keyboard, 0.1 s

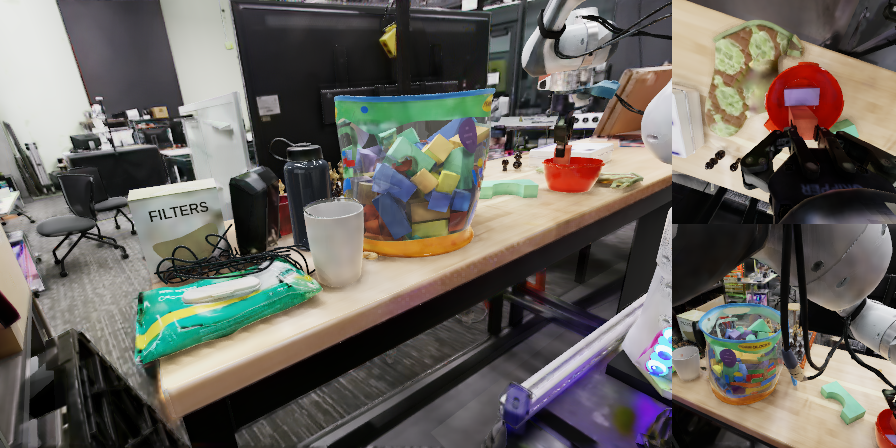R 630 162 941, 8 99 8, -67 11 -74, 29. Camera 269, -3 33 94, 100 8 0

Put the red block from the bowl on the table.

> a6 r10 s13 e4 x29
